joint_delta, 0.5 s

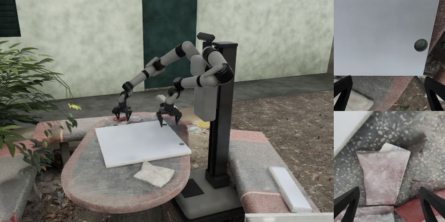R joints -48 41 -58 -70 16 53 -43, 477 -316 37, 2 0 -100, 73 -69 1, 76. L joints -54 72 -75 -142 -7 58 -58, 301 176 163, -1 -1 -100, -100 1 1, 90. Camera 854 1707 839, -31 -89 -34, -94 33 0

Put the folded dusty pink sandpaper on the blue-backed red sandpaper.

R523481508526485478506502 L501496498499499505502499
